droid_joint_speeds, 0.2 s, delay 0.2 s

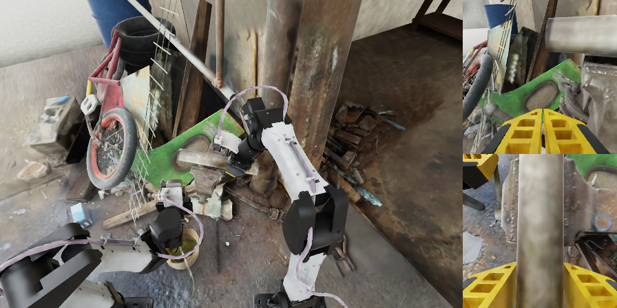R joints 14 106 106 -76 -26 -58, 363 -84 620, 11 48 -87, 97 -25 -1, 39. L joints -47 88 20 61 -50 -5, 325 89 561, 100 5 -6, 5 -100 -1, 0. Camera -71 -66 1204, 63 -3 -77, -2 -100 1

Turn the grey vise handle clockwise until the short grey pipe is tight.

[-0.01, 0.01, 0.01, -0.02, -0.02, 0.00, 1.00, -0.05, 0.27, 0.03, -0.06, 0.01, -0.23, 1.00]
